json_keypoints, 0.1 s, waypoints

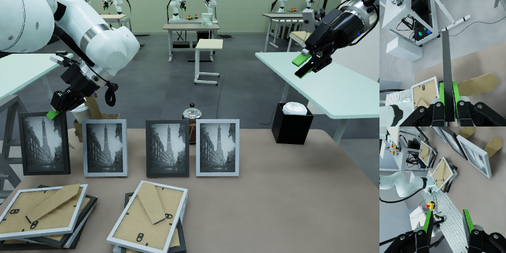R 506 -248 380, -23 74 -63, 43 -51 -75, 51. L 521 465 229, -31 73 -61, 86 -5 -50, 14. Camera -68 47 565, 84 0 -54, 0 -100 0
{"right": {"points": [533.8, -337.1, 455.6, 491.3, -230.2, 406.5, 521.6, -266.0, 353.4]}, "left": {"points": [559.1, 377.7, 302.1, 536.1, 463.9, 220.0, 506.5, 465.7, 237.4]}}

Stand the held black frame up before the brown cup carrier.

{"right": {"points": [531.8, -386.5, 414.0, 478.4, -279.2, 377.6, 529.9, -293.7, 329.9]}, "left": {"points": [606.8, 387.5, 254.0, 576.9, 475.8, 177.8, 559.3, 476.4, 188.1]}}
